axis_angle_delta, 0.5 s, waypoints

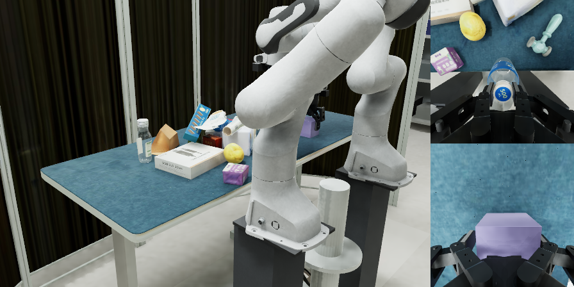R 369 -431 35, 0 0 -100, -100 -4 0, 85. L 235 -49 205, 0 0 -100, 4 -100 0, 27. Camera -605 1005 564, 69 -64 -34, -68 -74 0

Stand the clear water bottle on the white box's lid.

right position: -0.3 0.6 6.8; rotation: 0.71 0.69 0.12 0.5; gripper: 8.5
left position: -0.4 0.0 3.8; rotation: -0.56 0.14 -0.82 0.3; gripper: 0.0
